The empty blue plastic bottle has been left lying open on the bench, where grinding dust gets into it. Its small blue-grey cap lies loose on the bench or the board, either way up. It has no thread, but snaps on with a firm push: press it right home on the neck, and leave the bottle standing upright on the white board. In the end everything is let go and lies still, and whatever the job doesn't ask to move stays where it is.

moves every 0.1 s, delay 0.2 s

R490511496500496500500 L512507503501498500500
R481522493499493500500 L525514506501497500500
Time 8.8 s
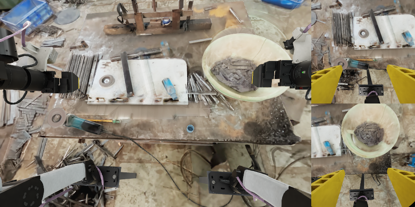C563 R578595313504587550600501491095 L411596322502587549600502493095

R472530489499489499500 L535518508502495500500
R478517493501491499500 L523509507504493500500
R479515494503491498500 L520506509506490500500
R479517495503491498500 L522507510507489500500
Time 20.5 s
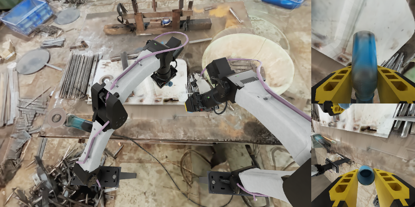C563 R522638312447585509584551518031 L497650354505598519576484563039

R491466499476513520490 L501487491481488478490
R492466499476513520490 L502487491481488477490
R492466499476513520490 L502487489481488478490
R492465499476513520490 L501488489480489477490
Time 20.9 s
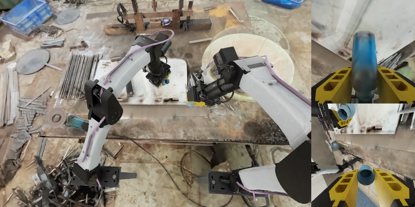C563 R521631315436577503577564500031 L495650354519598506567483573039

R492464500476513520490 L502485490481489477490
R492464501476513521490 L503481493483488475490
R492464502476514521490 L504480493484488475490
R492465503475514521490 L504479493484488474490
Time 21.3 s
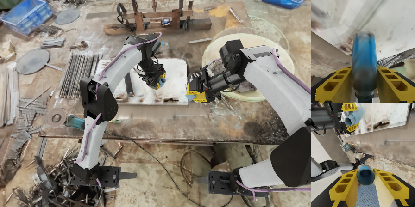C563 R520622318423564499562574475031 L492652352536593489553489584039

R492464504476514521490 L505480495484488474490
R493464506476513521490 L505481497484488474490
R494465506477513520490 L506485497485489475490
R494467507479512519490 L507487497486490476490
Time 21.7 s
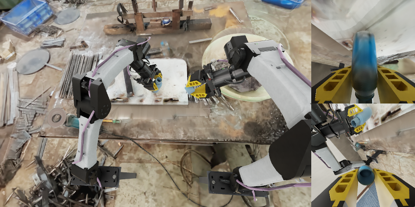C563 R518615320414551499547577456031 L490652351551584481543495590039

R495471506483510517490 L508486497488491478490
R496477503488506513490 L509489497492494484490
R498482500492504509490 L508492497495496488490
R498486497495502506490 L507495497497498492490
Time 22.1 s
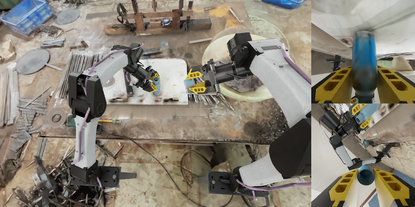C563 R517608323407537502528572436031 L489654351568569477531501595039

R499488496497501505490 L505498497497498494490
R499489495498500504490 L504501496497499496490
R499490495499500504490 L503503496497499497490
R500491495499500503490 L502503496497499498490
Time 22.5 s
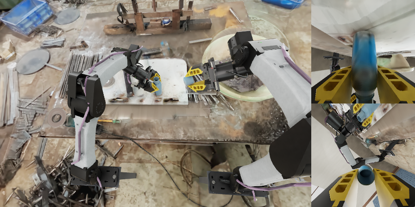C563 R517606324406534502524570432031 L490654351573565477530500595039

R500492496 L502503496497499498490
R500495496 L501502495497499499490
R500497497 L501503495497499499490
L501503495497499499490
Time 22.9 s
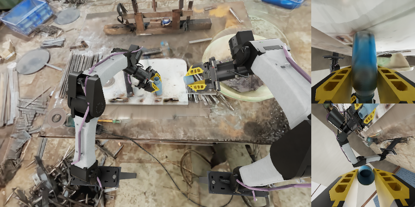C563 R517604324405531502522570432031 L491654351574563477530500596039

L500502495497499499490
L500502496497499500490
L499502496
L499502496
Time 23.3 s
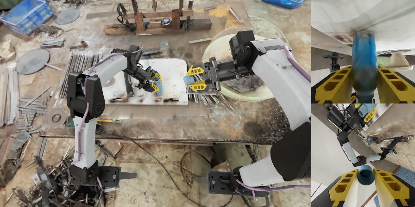C563 R517604323405531502521570432031 L491654351575562478529499596039

L499502497
L499502497
L498502497
L498502498
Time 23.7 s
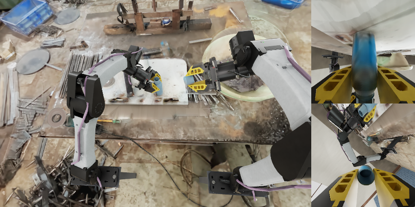C563 R517604323405531502521570431031 L491654351575562478529500596039

L498502498
L499502497
L499502497
L499502498
L499502499
L499502499
hold
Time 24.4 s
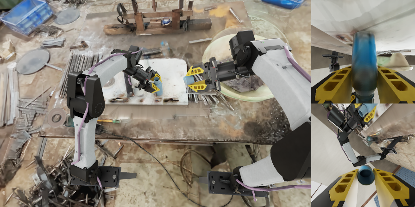C563 R517604323405531502521570431031 L491654350575562477528501596039

hold
hold
L500501500500500500532
L500501500500500500532
L500501500500500500528
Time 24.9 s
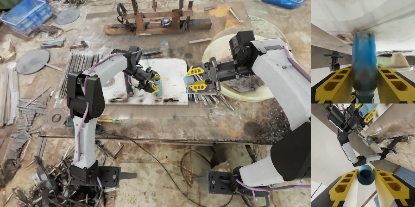C563 R517604323405531502521570432031 L491654350575562477528502596040

L503496504502500497500
L504495505503500496500
L504495505503501496500
L505495505503501496500
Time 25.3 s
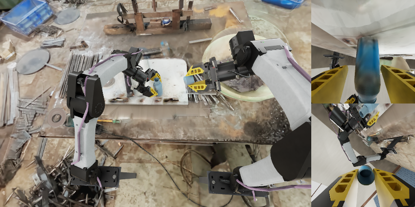C563 R517604323405531502521570432031 L490656349573564475528505596070

L504495504502501496500
L504495504502500497500
L490477508507500497500
L475460511512500498500
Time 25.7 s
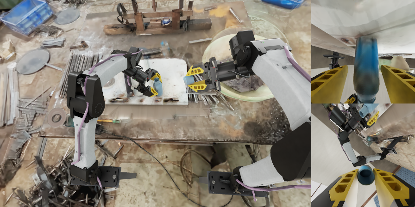C563 R517604323405531502521570432031 L490656349574563476528504596070

L468446510519500498500
L466433507525500498500
L482439496529501499500
L497457486530502500500
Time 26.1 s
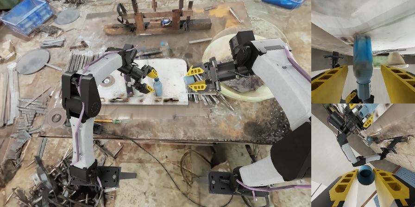C563 R517604323405531502521570432031 L485649353576563482527495596070

L508476483529501501500
L514483486531500502500
L516481492533499501500
L515475497535497500500
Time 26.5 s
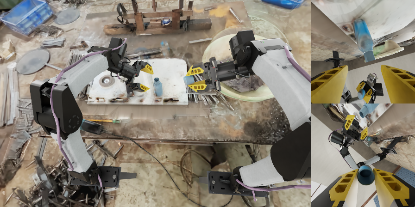C563 R517604323405531502521570432031 L482636347577563494528474593070

L513472501536496499500
L512473502536496498500
L511474503536496498500
L511474503536495497500
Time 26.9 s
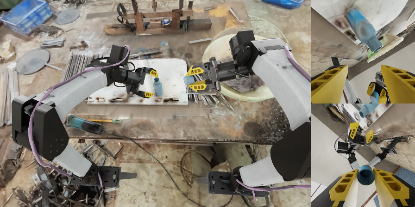C563 R517604323405531502521570432031 L488634339577563511530449581070

L511472503536495497500
L511469503537495497500
L511467503538495496500
L510466503539495496500
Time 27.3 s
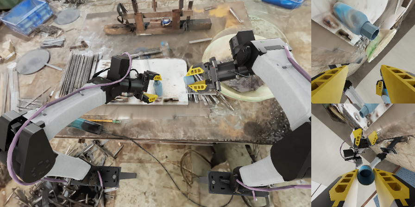C563 R517604323405531502521570432031 L491632335578557526530430565070

L510465502539495496500
L509463502539495496500
L509461501540495495500
L508460500540495495500
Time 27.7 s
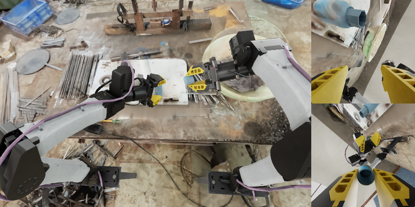C563 R517604323405531502521570432031 L496630331579548539530415543070

L508460499540495494500
L507458498540494494500
L507456497540494493500
L506454497540494492500
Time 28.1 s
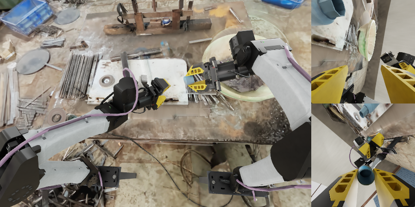C563 R517604323405531502521570432031 L500627327580535549530406518070

L505453496539494492500
L504456495539494492500
L505461494538494493500
L504465493537494493500
